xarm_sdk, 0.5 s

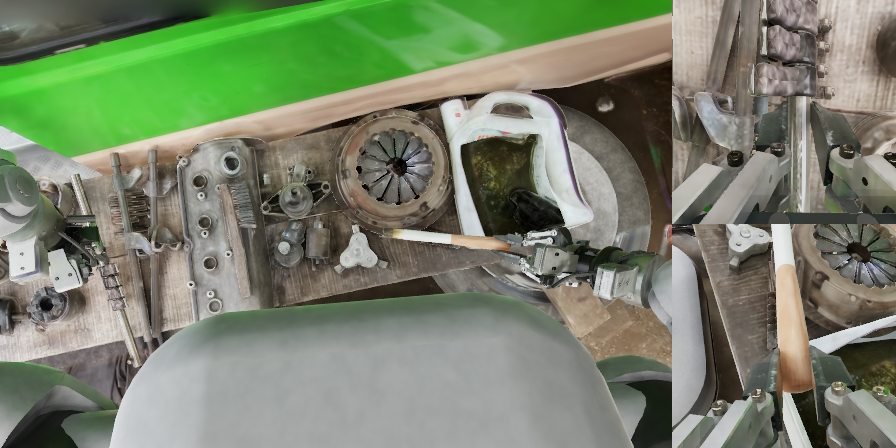R 211 -259 120, 33 62 -71, 94 -15 30, 20. L 228 392 76, -18 -10 -98, -20 98 -6, 16. Camera 105 7 1120, 15 -1 -99, -6 -100 0
right.set_servo_cartesian([211.0, -259.0, 119.6, 157.0, -39.5, 96.1])
right.set_gripper_position(193)
left.set_servo_cartesian([228.4, 392.0, 75.7, -176.2, -11.2, -168.9])
left.set_gripper_position(150)

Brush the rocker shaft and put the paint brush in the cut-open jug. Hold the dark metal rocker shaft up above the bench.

right.set_servo_cartesian([211.0, -259.1, 119.6, 157.0, -39.4, 96.2])
right.set_gripper_position(0)
left.set_servo_cartesian([235.9, 398.0, 66.5, -177.0, -11.0, -168.9])
left.set_gripper_position(0)
